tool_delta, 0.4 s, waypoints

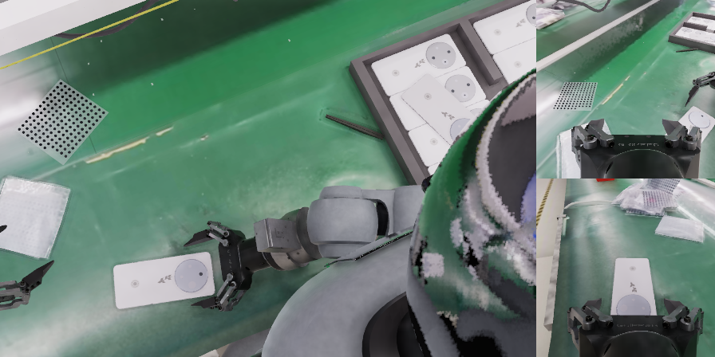R -127 988 163, -78 61 -13, -16 0 99, 93. L -339 861 185, 45 62 65, 82 0 -57, 88. Camera 1012, 0 95 31, 100 0 0

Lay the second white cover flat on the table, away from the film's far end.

R544502452500501499501 L500500500500500501501
